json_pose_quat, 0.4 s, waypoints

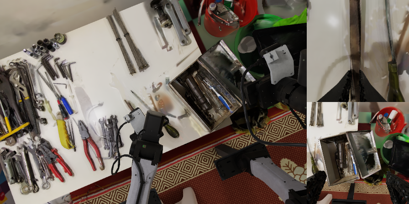R 279 -268 301, 47 2 -88, 3 -100 0, 94. L 266 67 34, 24 1 -97, 17 -98 4, 15. Camera 295 22 874, 6 -3 -100, -40 -92 0
{"right": {"position": [0.279, -0.268, 0.301], "rotation": [0.004, -0.970, -0.016, -0.242], "gripper": 0.094}, "left": {"position": [0.266, 0.067, 0.034], "rotation": [0.007, 0.989, 0.088, 0.120], "gripper": 0.015}}

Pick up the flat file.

{"left": {"position": [0.261, 0.070, 0.015], "rotation": [-0.001, 0.991, 0.087, 0.106], "gripper": 0.000}}
